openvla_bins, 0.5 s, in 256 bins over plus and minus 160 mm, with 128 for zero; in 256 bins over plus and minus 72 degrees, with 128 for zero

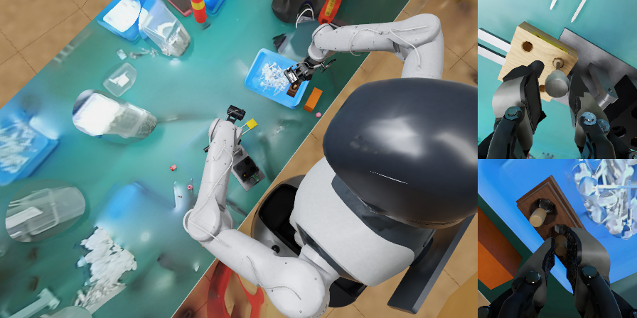R 271 -364 1202, -24 34 91, -51 -84 18, 10. L -34 -88 1129, 4 -1 100, 91 41 -3, 21. Camera 1179, 1 -20 -98

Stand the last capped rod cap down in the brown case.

128 127 123 128 128 128 53 128 126 119 128 128 128 21
